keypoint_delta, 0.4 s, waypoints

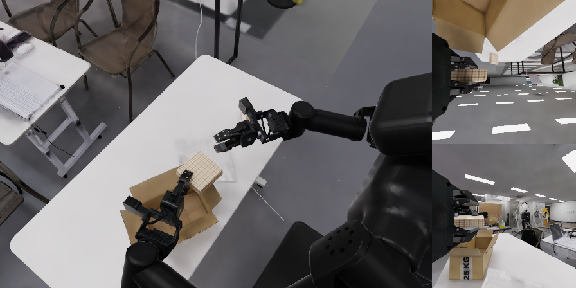R 7 823 520, -92 2 -38, 1 100 3, 55. L -85 839 407, 38 9 92, 7 -100 6, 30. Camera 1088, 0 85 53, 100 0 0

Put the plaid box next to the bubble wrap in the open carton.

R522516449482569528518553532 L448492496532610467500583449
